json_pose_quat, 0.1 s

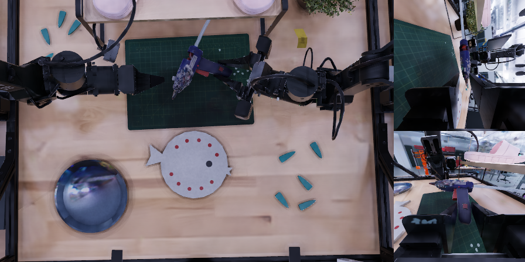R 63 -59 76, 32 92 -22, 95 -32 3, 26. L 40 76 102, 6 -96 -28, -19 -29 94, 17. Camera -115 -5 844, 6 0 -100, -2 -100 0
{"right": {"position": [0.063, -0.059, 0.076], "rotation": [0.354, -0.629, -0.461, -0.517], "gripper": 0.026}, "left": {"position": [0.040, 0.076, 0.102], "rotation": [0.594, 0.798, -0.059, 0.084], "gripper": 0.017}}

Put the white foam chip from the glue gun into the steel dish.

{"right": {"rotation": [0.354, -0.629, -0.461, -0.516], "gripper": 0.000}, "left": {"position": [0.044, 0.072, 0.093], "rotation": [0.598, 0.798, -0.039, 0.064], "gripper": 0.016}}
